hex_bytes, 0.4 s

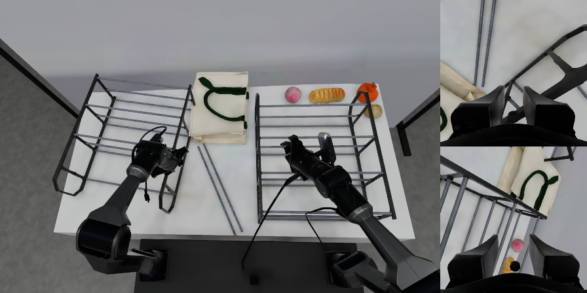R 149 790 307, -31 71 63, -31 -70 64, 40. L -226 896 302, 6 99 14, -80 13 -58, 24. Camera 1084, -7 92 38, 100 8 0

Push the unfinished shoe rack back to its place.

7F68008068037EF8019AC80280A80480C7FA800BF5
